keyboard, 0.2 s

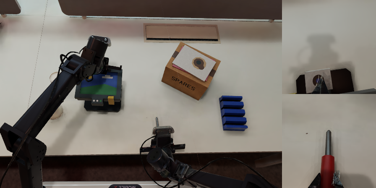R 127 930 236, -7 57 82, 100 -1 9, 16. L -104 788 481, 11 81 57, 99 -2 -17, 0. Camera 957, 5 91 41, 100 -6 0

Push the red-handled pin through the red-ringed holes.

R> r5 x16 L> r1 s1
